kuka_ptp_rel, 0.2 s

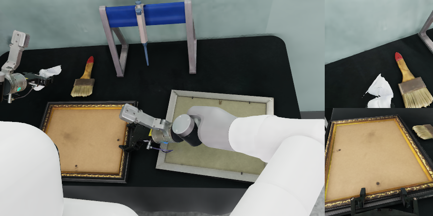R joints 69 32 -115 -85 62 -8 12, 387 61 42, 15 84 -52, 99 -17 0, 69. L joints -33 56 37 -84 -56 45 6, 576 380 113, 68 -2 -73, -20 -96 -17, 40. Camera 11 -208 875, 50 17 -85, 9 -99 -14

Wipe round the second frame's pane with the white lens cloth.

R: PTP_REL {A1 0.05, A2 -0.03, A3 0.03, A4 -0.07, A5 0.04, A6 0.10, A7 -0.04}
R: GRIP(69.0)
L: PTP_REL {A1 2.61, A2 0.18, A3 -1.93, A4 -5.01, A5 -1.96, A6 1.19, A7 4.98}
L: GRIP(33.3)
